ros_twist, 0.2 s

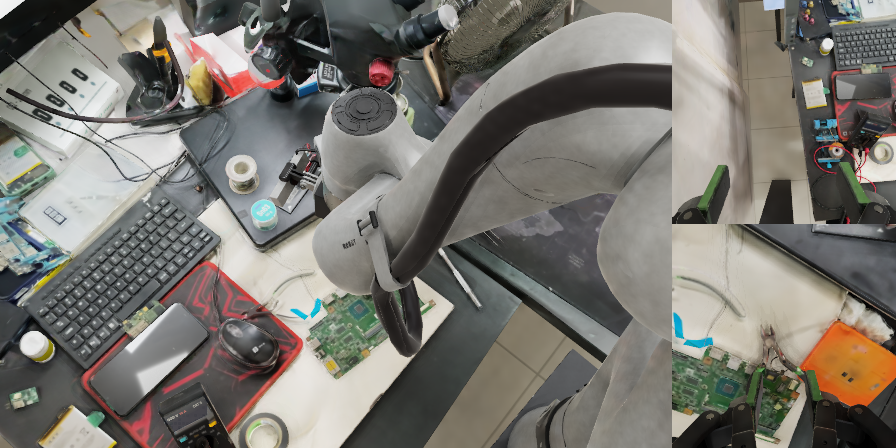R 405 -322 57, 0 0 -100, 35 -94 0, 42. L 347 236 387, 47 3 -88, 0 -100 -3, 91. Camera 136 -3 958, 31 -32 -89, -72 -70 0

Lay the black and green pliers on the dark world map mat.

right_twist: {linear: {x: 0.031, y: 0.016, z: 0.000}, angular: {x: 0.00, y: 0.00, z: 0.00}}
right_gripper: {position: 0.042}
left_twist: {linear: {x: 0.000, y: 0.000, z: 0.000}, angular: {x: 0.00, y: 0.00, z: 0.00}}
left_gripper: {position: 0.091}
